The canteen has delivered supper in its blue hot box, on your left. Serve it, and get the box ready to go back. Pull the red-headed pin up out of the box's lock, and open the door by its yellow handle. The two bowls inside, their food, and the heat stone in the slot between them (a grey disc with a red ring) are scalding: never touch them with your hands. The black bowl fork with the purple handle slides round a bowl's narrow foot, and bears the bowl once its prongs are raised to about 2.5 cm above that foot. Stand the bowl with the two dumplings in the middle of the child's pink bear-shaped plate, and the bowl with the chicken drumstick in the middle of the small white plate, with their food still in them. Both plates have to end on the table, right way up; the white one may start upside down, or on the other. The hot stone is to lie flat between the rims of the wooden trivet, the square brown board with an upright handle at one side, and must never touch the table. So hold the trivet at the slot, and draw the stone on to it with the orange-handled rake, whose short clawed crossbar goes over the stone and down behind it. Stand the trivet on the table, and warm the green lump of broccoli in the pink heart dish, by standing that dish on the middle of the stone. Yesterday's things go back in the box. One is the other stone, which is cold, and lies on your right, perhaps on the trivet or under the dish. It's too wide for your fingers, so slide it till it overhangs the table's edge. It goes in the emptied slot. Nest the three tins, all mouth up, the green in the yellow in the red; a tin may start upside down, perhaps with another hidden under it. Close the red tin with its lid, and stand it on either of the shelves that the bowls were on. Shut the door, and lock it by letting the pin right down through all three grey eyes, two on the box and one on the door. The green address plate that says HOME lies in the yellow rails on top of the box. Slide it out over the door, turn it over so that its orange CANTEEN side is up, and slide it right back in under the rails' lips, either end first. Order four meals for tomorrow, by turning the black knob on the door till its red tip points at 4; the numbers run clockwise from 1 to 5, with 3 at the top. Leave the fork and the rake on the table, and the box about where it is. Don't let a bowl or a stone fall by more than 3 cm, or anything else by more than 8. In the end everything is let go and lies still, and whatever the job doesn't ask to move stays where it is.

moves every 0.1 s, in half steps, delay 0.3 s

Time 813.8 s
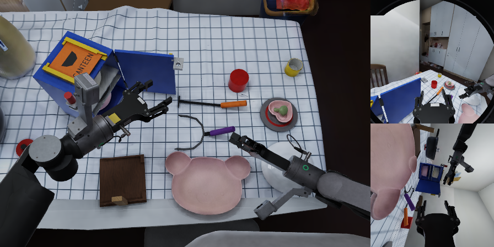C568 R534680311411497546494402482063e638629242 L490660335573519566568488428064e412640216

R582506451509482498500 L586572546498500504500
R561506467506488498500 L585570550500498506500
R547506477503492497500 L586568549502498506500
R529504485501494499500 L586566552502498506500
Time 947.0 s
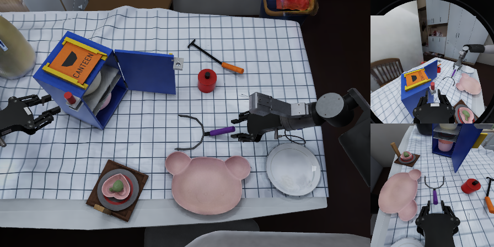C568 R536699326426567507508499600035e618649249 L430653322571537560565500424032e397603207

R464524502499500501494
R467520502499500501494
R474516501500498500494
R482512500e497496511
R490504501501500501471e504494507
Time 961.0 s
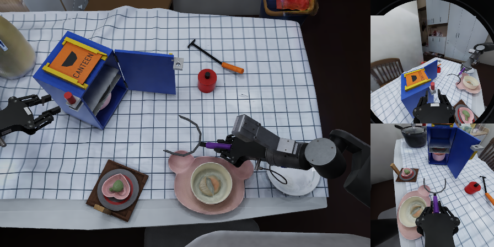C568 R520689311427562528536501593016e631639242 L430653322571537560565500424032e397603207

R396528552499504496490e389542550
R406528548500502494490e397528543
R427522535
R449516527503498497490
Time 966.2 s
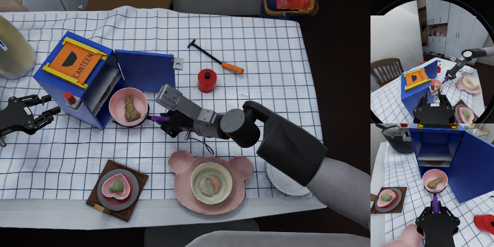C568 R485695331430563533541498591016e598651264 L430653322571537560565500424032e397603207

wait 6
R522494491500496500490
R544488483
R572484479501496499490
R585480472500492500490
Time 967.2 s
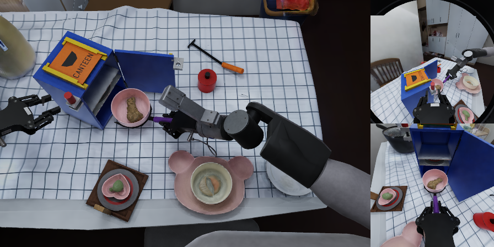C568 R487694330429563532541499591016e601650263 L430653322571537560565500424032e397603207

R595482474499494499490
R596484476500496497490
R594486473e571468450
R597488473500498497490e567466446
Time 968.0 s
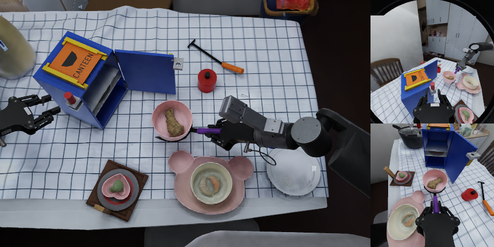C568 R520686319427563527534499594016e629638249 L430653322571537560565500424032e397603207

R600504471
R598506469497502497490
R598508469496504496490
R600512468498506494490
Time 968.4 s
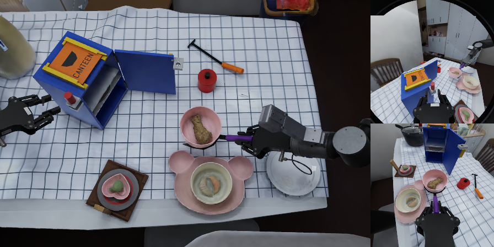C568 R538685313427563527534499594016e641625239 L430653322571537560565500424032e397603207

R598514466499506496490
R600516465497506497490
R601522464496508496490
R601524464498508494490
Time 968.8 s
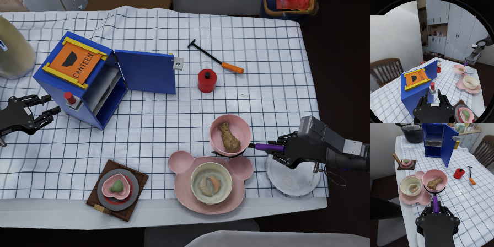C568 R557684307428563529536499593016e648607231 L430653322571537560565500424032e397603207

R599524461496508496490
R599526461496510496490
R596526460498510494490e491444511
R593526457496510496490e491456514
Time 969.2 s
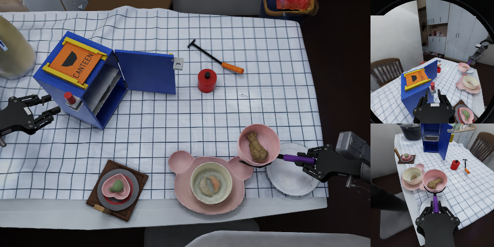C568 R575687300429563531540499592016e649590228 L430653322571537560565500424032e397603207

R575526461496508496490
R558522469497506497490
R538514482
R529512488
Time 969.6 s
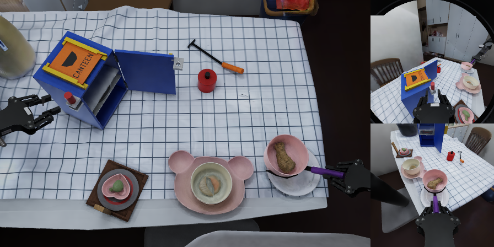C568 R593690293432564535546499589016e648580229 L430653322571537560565500424032e397603207

R516506494
R509504498
R504502499
R504502499
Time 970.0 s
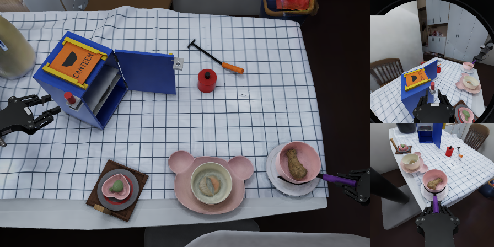C568 R599693290433565536547500588016e647579229 L430653322571537560565500424032e397603207

R503502500
hold
R504502499
R503502500
hold
R503502500
R503502500
R503502500
hold
R504516499499502499490
R504530499
R500530497
R499524501
R499520501
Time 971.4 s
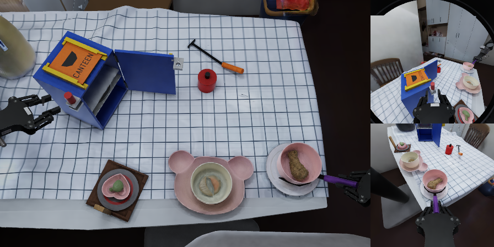C568 R600695289434566536548500588016e648580229 L430653322571537560565500424032e397603207

R499520501
R500518500
R500518500
R500510500
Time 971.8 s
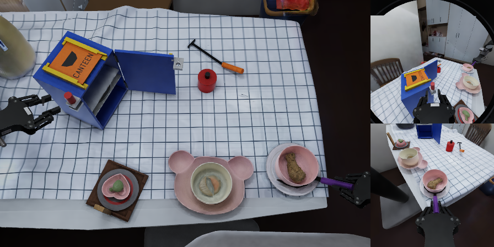C568 R600700289434566536548500588016e649585229 L430653322571537560565500424032e397603207

R500504500
hold
hold
hold
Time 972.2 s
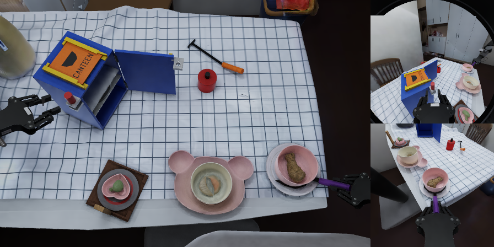C568 R600702289434565536548500588016e649588229 L430653322571537560565500424032e397603207

R507492496496500493490 L514486482503502492500
R513484494492500485490 L528474465505504482500
R519476491491500484490 L550466451506504471506
R522476489491500484490 L566464442506502465506
R526474487492500485490 L580482448505498466512
R526468487492500485490 L585500460500494470509
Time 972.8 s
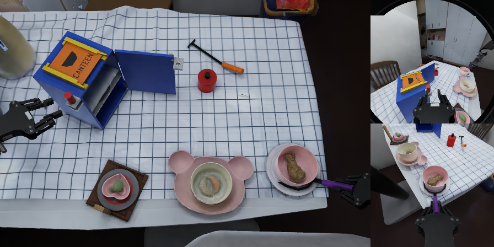C568 R602701288438571534548500588016e648583229 L434649318575529559563496423033e399605202

R531460483495500491490 L596524482496488477513
R534452481500498500490 L603542499495482483509
R535448482503500503490 L607558515492482488512
R533444486504500504490 L603566526491482492508
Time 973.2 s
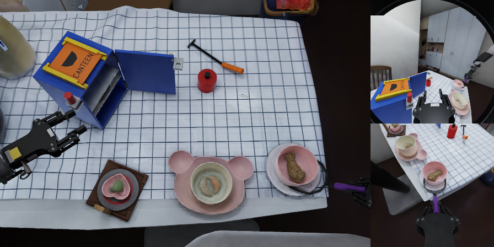C568 R607695285446579530549501587016e645572230 L449647310577511563564484425045e403611194

R525446492e486468469 L598568538492482499510e501560550
R520452496504502502490e489476464 L595568547493482504507e529602533
R497470521507502505490 L591560561494480505509
R484494530502502506490 L587558567494480505506
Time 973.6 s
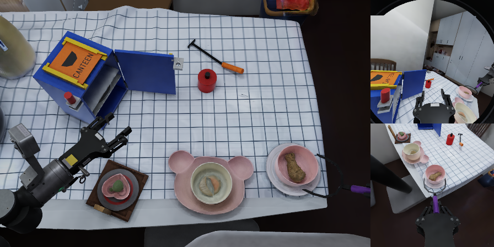C568 R613685281443576530548501588016e642563229 L469660314566511574574476437057e403616198

R465506557505502512490 L582558571495480507506
R456512577506502516490e533572495 L579562574497480508500
R446514596506500519490e537600499 L579560577495480510500
R442512610507498520490 L579562580495482512500
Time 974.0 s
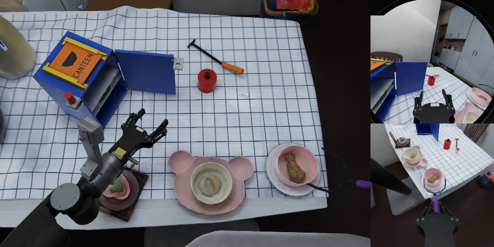C568 R612680286441574532549501587016e642564225 L485676326553520583585479451066e413638205

R445516616507492520490 L579556583496484514500e614572568
R451524616506488519490 L577558584496484514500e619558571
R455530618506484513490 L570550579498484513500
R456536619507480507490 L567546572499486514500
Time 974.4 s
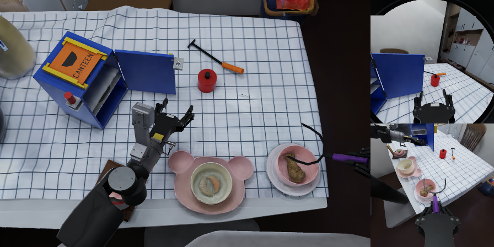C568 R604684301433566534548504587016e648580226 L498688340540527588592485463068e430656215

R459534611508482501490 L550532557499492511500
R462532598509484495490 L539522541498496507500
R472526571506486495490 L521514530500496506500
R477520552504490496490 L517508519501498504500
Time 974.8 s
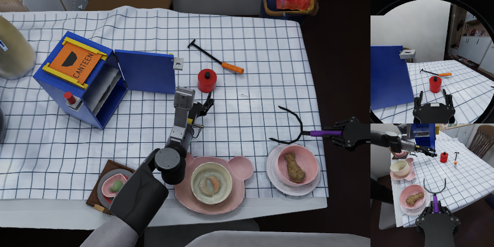C568 R595694324425562523533506594016e645617236 L513701357525532591597496475068e452664230

R487514533503494495490 L508504509
R489508521502496496490 L503500503
R495504510
R498500504
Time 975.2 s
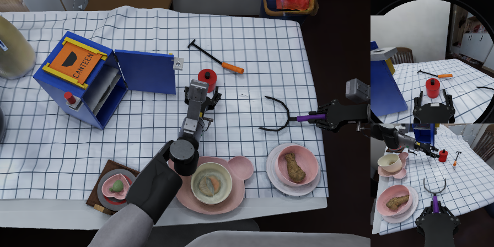C568 R590700336426565518525501597016e636629249 L517703362522533592597500477068e459664236

hold
hold
hold
hold
